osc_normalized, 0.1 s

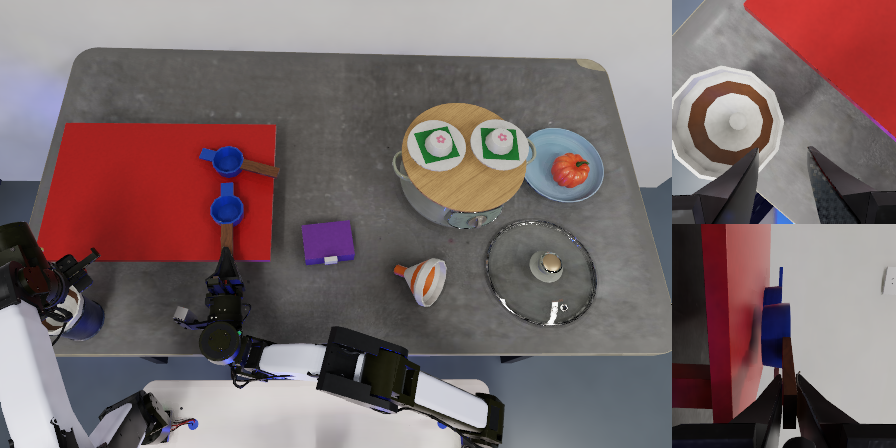R 296 171 133, 100 7 -2, 2 3 100, 7. L 216 427 184, 26 23 -94, 67 -74 0, 29. Camera -1 -3 993, 38 -3 -92, -1 -100 3

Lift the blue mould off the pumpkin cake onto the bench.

[0.001, -0.003, -0.016, -0.002, -0.002, 0.003, 1.00, 0.000, 0.000, 0.000, 0.000, 0.000, 0.000, 0.36]
